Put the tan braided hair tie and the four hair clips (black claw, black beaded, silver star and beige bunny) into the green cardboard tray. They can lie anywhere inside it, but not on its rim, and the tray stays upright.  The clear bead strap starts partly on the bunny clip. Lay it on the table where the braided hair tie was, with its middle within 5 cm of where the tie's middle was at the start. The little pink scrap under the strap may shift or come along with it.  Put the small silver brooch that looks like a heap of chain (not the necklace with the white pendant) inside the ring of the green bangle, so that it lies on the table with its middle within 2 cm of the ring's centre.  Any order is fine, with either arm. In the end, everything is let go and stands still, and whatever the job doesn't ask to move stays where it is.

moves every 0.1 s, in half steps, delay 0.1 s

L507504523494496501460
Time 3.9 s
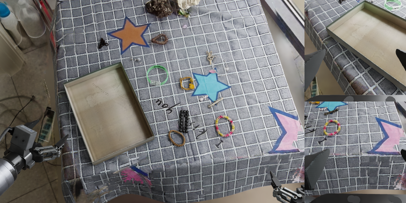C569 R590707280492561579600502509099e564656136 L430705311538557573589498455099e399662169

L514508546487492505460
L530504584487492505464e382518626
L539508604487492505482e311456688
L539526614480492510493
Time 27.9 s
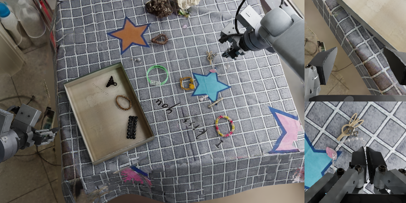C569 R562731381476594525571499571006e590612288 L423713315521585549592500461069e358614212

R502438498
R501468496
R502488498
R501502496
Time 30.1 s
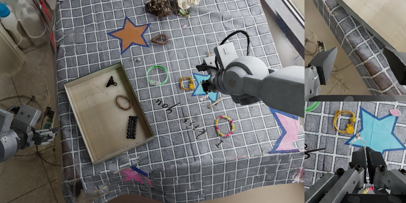C569 R540723342493593535597498525006e605597276 L423714315521585549592500461069e358614212

R434500402498528502495
R432502402500528502495
R433506400500526502495e481548525
R442524400498526500495e481568527
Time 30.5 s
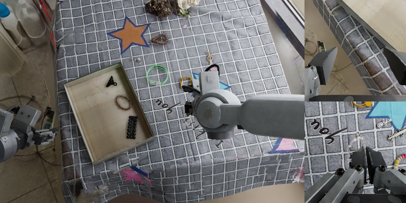C569 R530723324501593536600498502006e602603279 L423714315521585549592500461069e358614212

R448538403497526503495
R471562422498522502495
R494578442498520502495
R511570465498512500495e496566501
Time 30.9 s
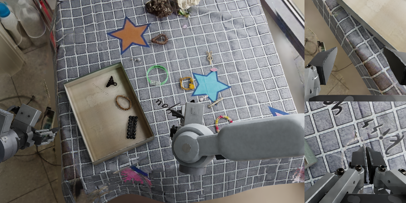C569 R524734309505593535599500484005e599615283 L423714315521585549592500461069e358614212

R513552485e505548493
R509526496
R502508500
hold
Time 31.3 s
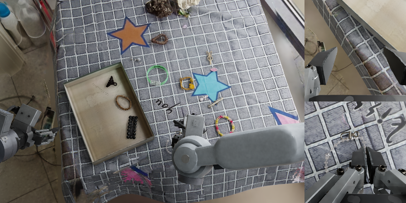C569 R526740307506594534599499483005e599622283 L423714315521585549592500461069e358614212

hold
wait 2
R498498502500500500514
R498496502500500500513
R504476507500500500510
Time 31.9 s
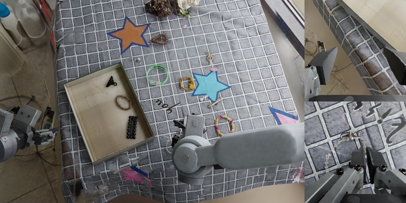C569 R526740307506594535598500483015e599621282 L423714315521585549592500461069e358614212

R511454512
R541454547498522500513
R565464574497542503513
R585480602498558502510e541526465
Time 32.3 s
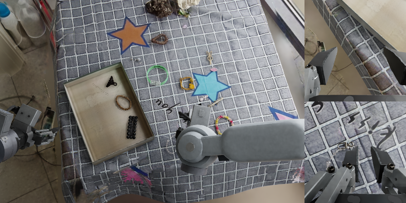C569 R532733314510595531595500469027e603619279 L423714315521585549592500461069e358614212

R593490609497564503500e532546469
R587500600493566506500
R582500597495566505500
R563502576497562503500e490552500
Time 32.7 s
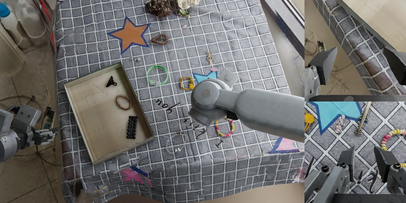C569 R550732334519596520572500430030e607625275 L423714315521585549592500461069e358614212

R544506554496556501500e484562501
R515508523497532503500
R502502510498510502500
hold
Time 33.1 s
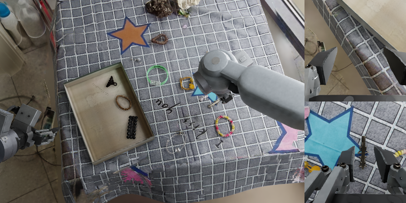C569 R556732342523596514552500415030e605632276 L423714315521585549592500461069e358614212

R497502497
R497502497
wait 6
R507520505500502500500
R517540511500506500500
R514544507
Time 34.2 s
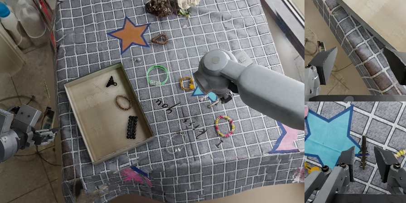C569 R556736342523597513551500414030e604634276 L423714315521585549592500461069e358614212

R509538502e496542489
R502524502e497540488
R499514496
R500504502502500500470
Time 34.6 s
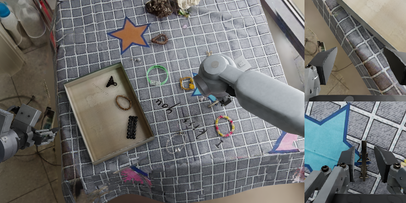C569 R557741342523597512550499414030e604639274 L423714315521585549592500461069e358614212

R502504502502500500470
R500504502500500500481
R500502502500500500488
R500502500500500500488
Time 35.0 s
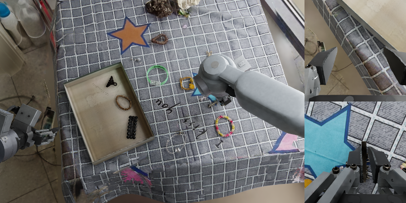C569 R557742343523596513550499414013e603640274 L423714315521585549592500461069e358614212

R502502498500500500488
hold
R500498500500500500514
R502494500500500500512
R502496500500500500510
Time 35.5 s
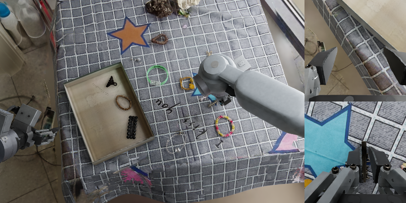C569 R557742343523596513550499414021e603640274 L423714315521585549592500461069e358614212

R502500500
R504504499
R504506499e501514494
R504506501500500500476e499516494
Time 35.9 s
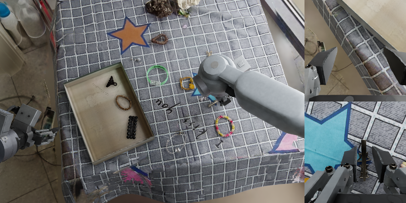C569 R557742343523596513551500414023e603640274 L423714315521585549592500461069e358614212

R504506499500502500476
R505506497500502498486
R505506497500502498487
R505506495500500500487
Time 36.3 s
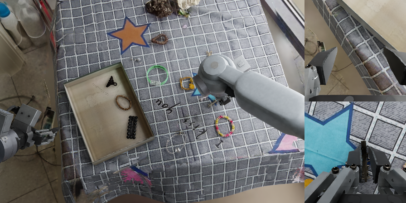C569 R557742343523596514550500414013e603642274 L423714315521585549592500461069e358614212

R505506495500500500487
R503506495
R505506495
R505506495
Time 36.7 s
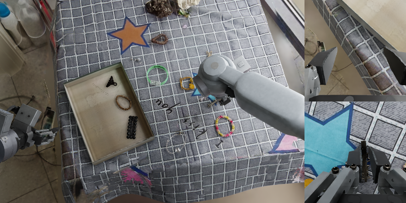C569 R557742343523596514551501414013e604641274 L423714315521585549592500461069e358614212

R505506495
R503478495
R501452496
R462426496500488500490
R425414494502476500490
R382440484500464500490
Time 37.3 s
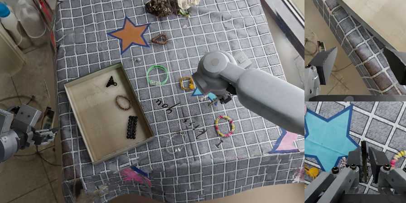C569 R551731341523596514556499417013e602638276 L423714315521585549592500461069e358614212

R360466479500460502490
R355488474500458500490
R361494473502458500490
R360498475502456500490
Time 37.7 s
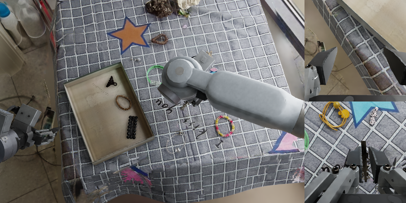C569 R522727336517596520578500437013e591637284 L423714315521585549592500461069e358614212

R362498474500456500490
R360498475500456500490
R362498478502458500490
R362510478502460500490
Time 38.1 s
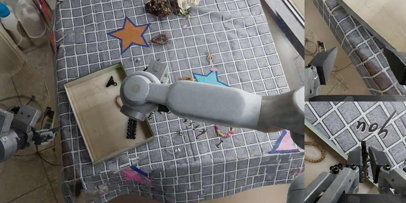C569 R494726330510596525593500464013e574639291 L423714315521585549592500461069e358614212

R364520478500462500490
R396548481500466498490
R425566492502468498490
R465568489498484498490
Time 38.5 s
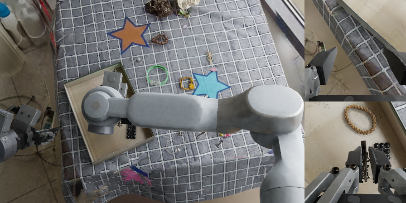C569 R472734329504595530600498492013e559648291 L423714315521585549592500461069e358614212

R484558481493502504490
R495522503
R499506504
R499498504
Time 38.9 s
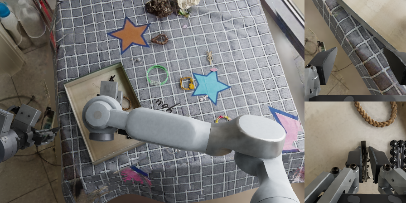C569 R470741326502596527600501492013e557663283 L423714315521585549592500461069e358614212

R499498504
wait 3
R500498502500500500514
R500496500500500500513
R500472500500500500511e505462523
R502450500e509444533
